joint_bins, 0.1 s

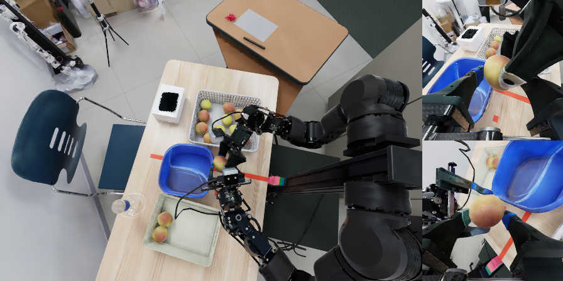R joints 8 -3 2 96 47 14 -79, 299 11 189, 32 78 -54, 38 -63 -68, 51. L joints -24 -41 48 92 -29 -32 5, 304 6 194, 36 -85 -37, -93 -35 -12, 52. Camera 314 132 850, 6 -29 -95, -98 -20 0

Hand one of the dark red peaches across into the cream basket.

128 129 129 127 128 129 128 65 128 128 128 129 128 129 128 49
